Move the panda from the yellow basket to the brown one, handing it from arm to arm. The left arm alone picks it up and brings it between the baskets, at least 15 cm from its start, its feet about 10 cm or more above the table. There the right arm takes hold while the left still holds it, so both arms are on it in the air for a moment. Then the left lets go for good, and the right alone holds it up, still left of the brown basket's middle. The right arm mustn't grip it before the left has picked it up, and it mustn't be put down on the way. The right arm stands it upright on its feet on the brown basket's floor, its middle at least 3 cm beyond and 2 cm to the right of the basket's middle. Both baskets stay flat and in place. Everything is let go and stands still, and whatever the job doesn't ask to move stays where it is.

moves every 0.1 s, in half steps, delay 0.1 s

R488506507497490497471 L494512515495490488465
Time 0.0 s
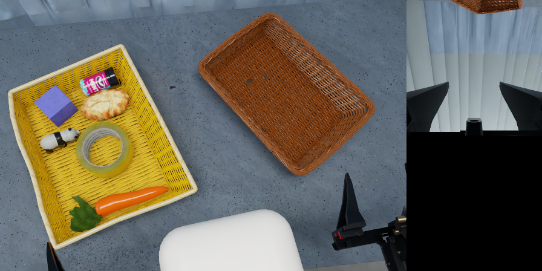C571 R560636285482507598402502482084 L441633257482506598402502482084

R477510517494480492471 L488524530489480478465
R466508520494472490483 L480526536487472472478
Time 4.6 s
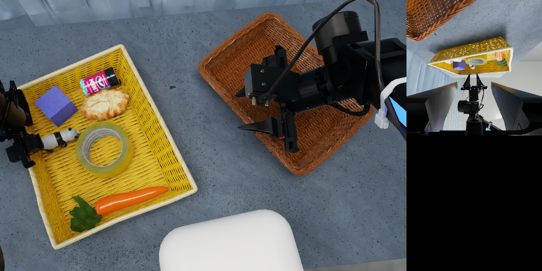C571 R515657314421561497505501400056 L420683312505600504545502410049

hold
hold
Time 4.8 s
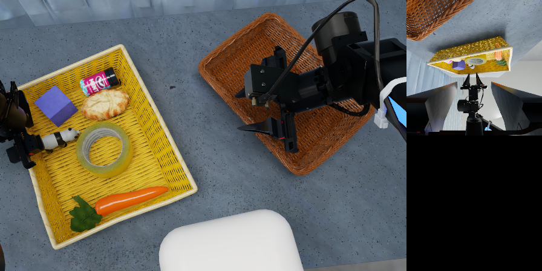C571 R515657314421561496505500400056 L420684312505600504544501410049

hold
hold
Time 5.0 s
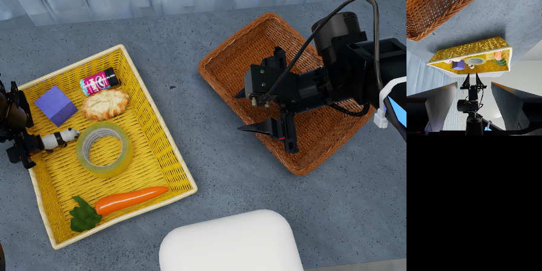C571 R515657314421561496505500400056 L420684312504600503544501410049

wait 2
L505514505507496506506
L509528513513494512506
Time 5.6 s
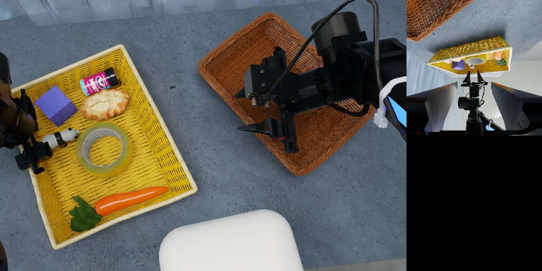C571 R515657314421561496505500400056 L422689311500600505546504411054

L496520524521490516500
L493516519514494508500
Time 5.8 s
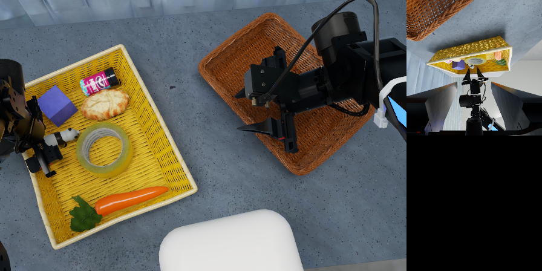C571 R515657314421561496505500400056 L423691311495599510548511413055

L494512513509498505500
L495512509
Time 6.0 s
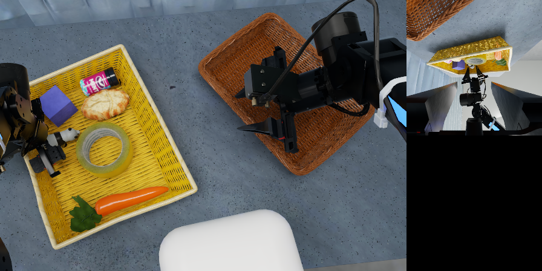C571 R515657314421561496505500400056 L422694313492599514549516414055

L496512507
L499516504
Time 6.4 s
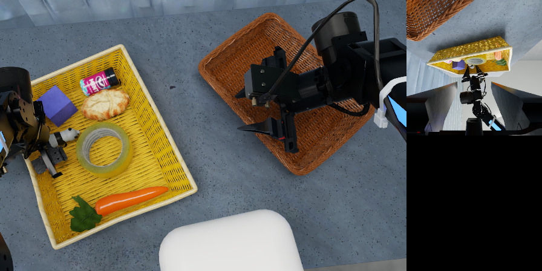C571 R515657314421561496505500400056 L422697313491598515549517415055

L499510504
L499504504502500501460
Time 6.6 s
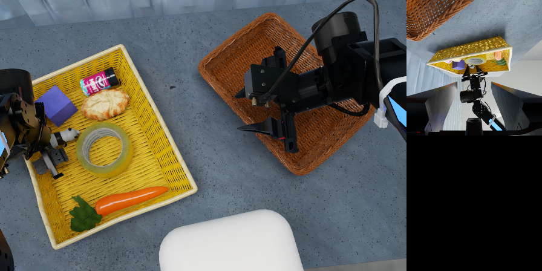C571 R515657314421561496505500400056 L422698313491598515549517415055

L499500504502500501460
L499500504502500501460
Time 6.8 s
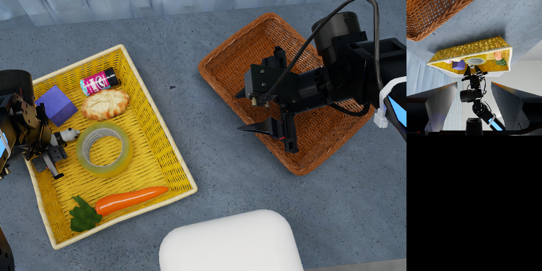C571 R515657314421561496505500400056 L422698313491598515549518415036

L499500504502500501470
L499498504502500501471
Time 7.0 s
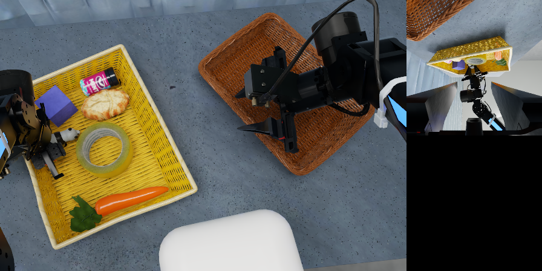C571 R515657314421561496505500400056 L422698313491598515549518415030

L499498502502500501471
hold
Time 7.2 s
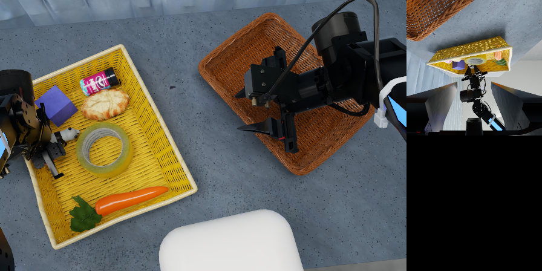C571 R515657314421561496505500400056 L422698313491598516549518415030

hold
hold
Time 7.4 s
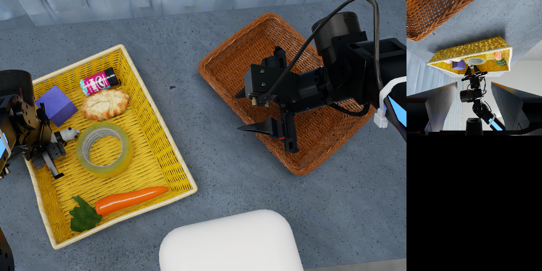C571 R515657314421561496505500400056 L422698313491598516549518415030

hold
L500464500
L500428500
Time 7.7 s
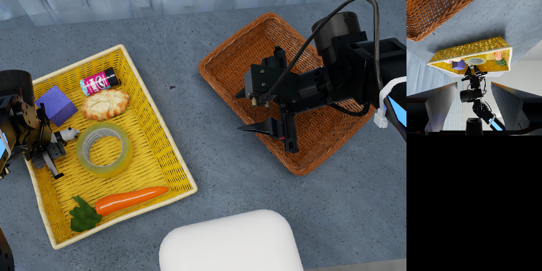C571 R515657314421561496505500400056 L422698313491598516549518415030

L506390502500504500490
L512376501500510500490
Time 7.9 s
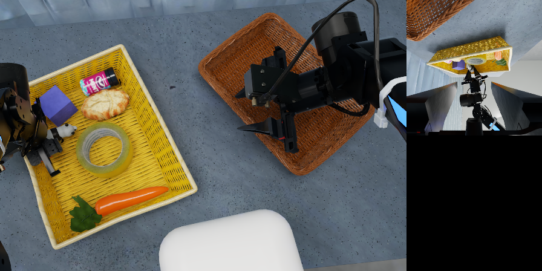C571 R515657314421561496505500400056 L422690314491598517549519415030

L550396493496516499490
L584418489496518499490
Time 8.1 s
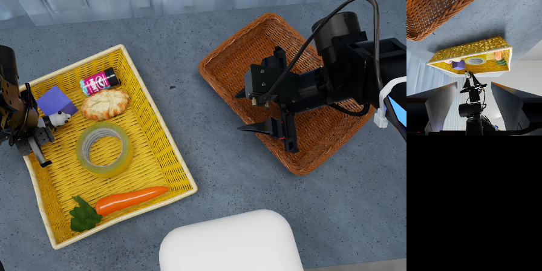C571 R515657314421561496505500400056 L423678315490598518547521414030

L598458489496516499490
L587480492496512499490
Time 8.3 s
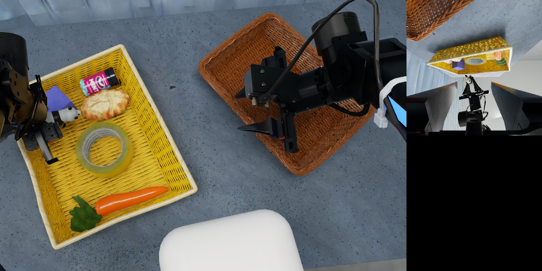C571 R515657314421561496505500400056 L432672315492598518541520411030

L574494495498510499490
L549496494
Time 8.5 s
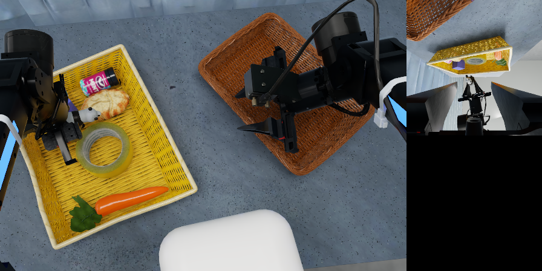C571 R515657314421561496505500400056 L441671314493598517537518409030

L552494497500506500490
L560492499502506501490
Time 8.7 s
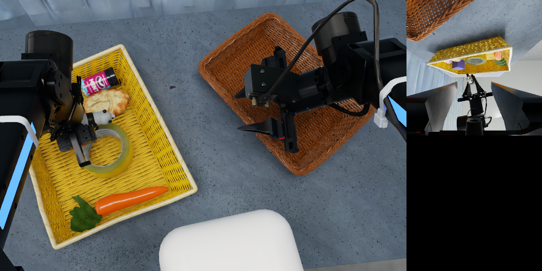C571 R515657314421561496505500400056 L446671313494598517535518408030

L575492499502510501490
L558492501501508498490
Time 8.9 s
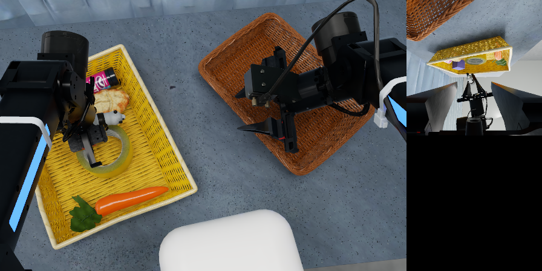C571 R515657314421561496505500400056 L452670313494598517532518407030

L554494500500506500490
L561496498500506500490
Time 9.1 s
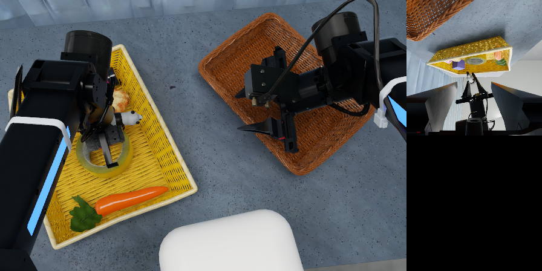C571 R515657314421561496505500400056 L458670314495598518529519406030

L578500496498510499490
L559500497498508499490
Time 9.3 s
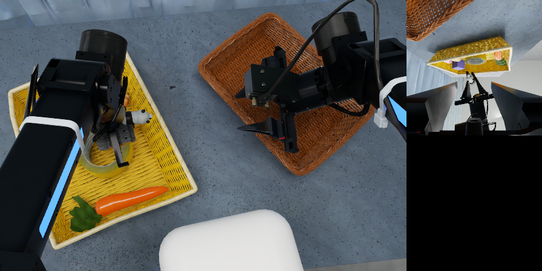C571 R515657314421561496505500400056 L464669314495598519527519406030

L551500495498506499490
L559500495498506499490
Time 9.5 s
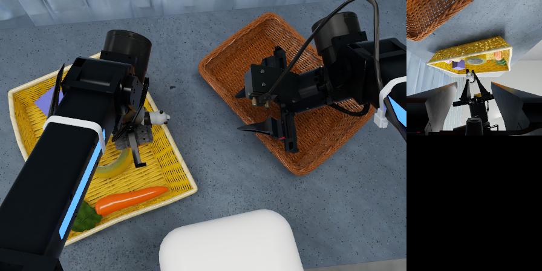C571 R515657314421561496505500400056 L471669314496598519524519405030

L571498496500508500490
L557500495498508499490
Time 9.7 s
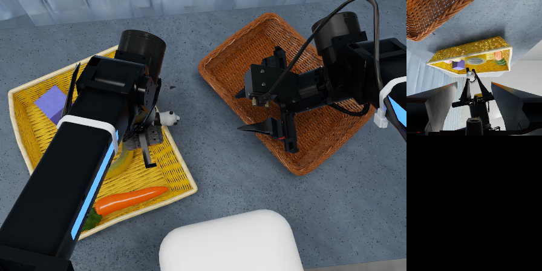C571 R515657314421561496505500400056 L476669314496598519522519404030

L542500497
L536500497498504501490
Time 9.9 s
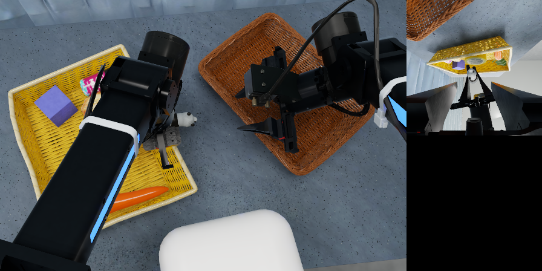C571 R515657314421561496505500400056 L482669314497598519519520404030

L536500495
L533500494498504501490
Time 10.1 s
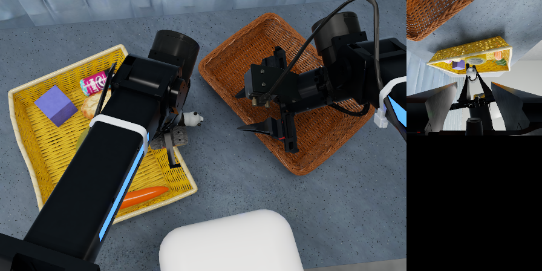C571 R515657314421561496505500400056 L486669314497598519518520404030

L521500497499502502490
L515502498499502502490
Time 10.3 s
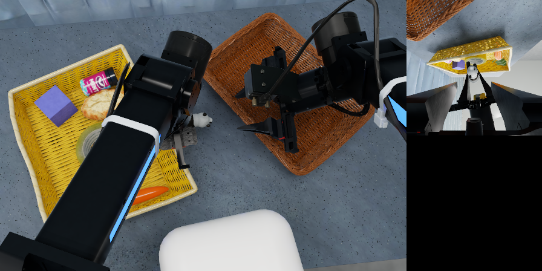C571 R515657314421561496505500400056 L489668314497598519517519403030

L513502497
L515500498498502499490
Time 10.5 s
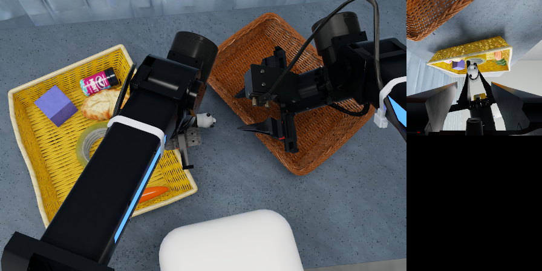C571 R515657314421561496505500400056 L491669314497598520516520403030

L513500497
L513500497
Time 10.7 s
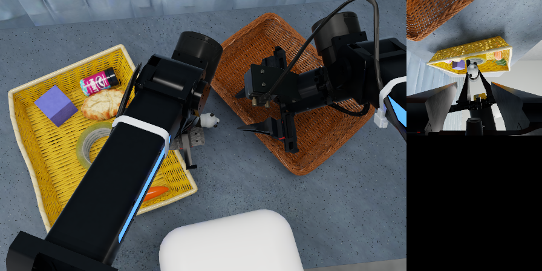C571 R515657314421561496505500400056 L492668314497598520515520403030

L511502497498502499490
L505502495
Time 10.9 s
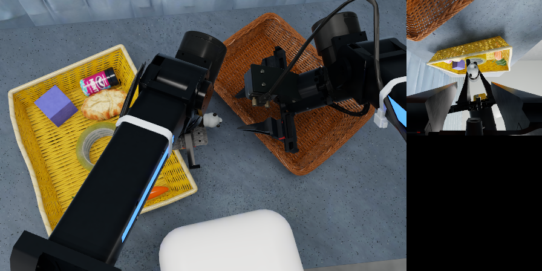C571 R515657314421561496505500400056 L493668314498598520515520403030

L501502496
hold
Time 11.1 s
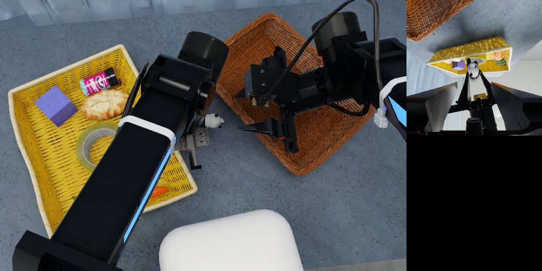C571 R515657314421561496505500400056 L494669314497598519515520403030

hold
hold
